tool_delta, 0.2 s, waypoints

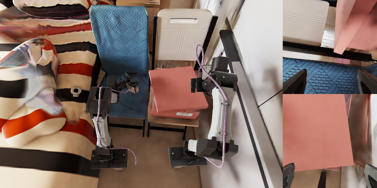R 292 666 441, 1 88 48, 100 -2 1, 90. L -47 819 617, 85 3 53, 11 97 -23, 66. Camera 976, -2 86 51, 100 2 0

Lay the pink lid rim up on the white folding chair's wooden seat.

L507518540499524527501
